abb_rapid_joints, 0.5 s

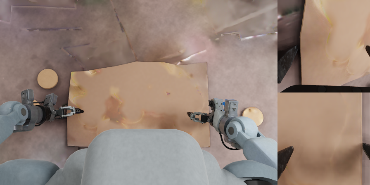R joints -81 40 -3 92 70 -24 7, 254 -240 22, 30 34 -89, 2 -94 -35, 101. L joints 57 -29 31 -76 -95 29 16, 248 267 31, 11 -58 -81, 14 -80 59, 101. Camera 71 5 1438, 19 0 -98, 0 -100 0
T_ROB_R: MoveAbsJ [-80.8,40.4,-2.8,91.8,70.4,-23.9,7.0], vmax, fine, tool0;
T_ROB_R: g_MoveTo 101.0;
T_ROB_L: MoveAbsJ [57.1,-29.0,30.7,-76.0,-95.5,29.1,16.3], vmax, fine, tool0;
T_ROB_L: g_MoveTo 100.8;

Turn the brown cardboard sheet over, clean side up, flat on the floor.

T_ROB_R: MoveAbsJ [-79.4,40.2,-5.6,92.4,71.7,-22.8,8.3], vmax, fine, tool0;
T_ROB_R: g_MoveTo 101.4;
T_ROB_L: MoveAbsJ [54.3,-28.3,35.0,-76.0,-97.3,27.6,16.4], vmax, fine, tool0;
T_ROB_L: g_MoveTo 101.4;
